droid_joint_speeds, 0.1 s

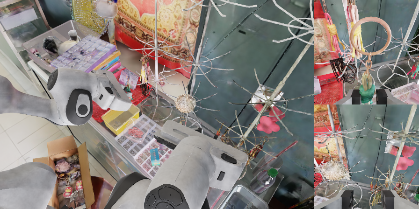R joints 144 41 -99 -138 42 177 52, 438 87 415, 82 20 -53, 24 -97 0, 34. L joints -58 -41 89 -156 14 187 90, 481 460 269, 75 -24 -62, -30 -95 1, 17. Camera 147 -3 888, 46 42 -78, 68 -74 0

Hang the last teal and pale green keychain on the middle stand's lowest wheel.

[0.00, 0.00, 0.00, 0.00, 0.00, 0.00, 0.00, 0.57, -0.35, 0.18, 0.15, -0.06, -0.18, 0.25, -0.06, 0.83]
